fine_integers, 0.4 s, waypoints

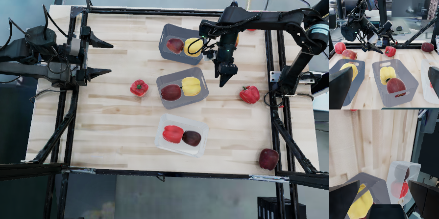R -3 -173 133, -71 6 -70, -70 -4 71, 80. L 4 221 280, 1 -99 -17, -100 -1 0, 80. Camera -309 25 959, 21 1 -98, 3 -100 0
-330,-17259,13282,17862,-17651,-8132,7991,400,22089,27950,13347,-13287,11319,7980

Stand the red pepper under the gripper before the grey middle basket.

899,-24222,10282,13286,-20753,-2916,8040,338,21979,27730,13435,-13402,11261,8040
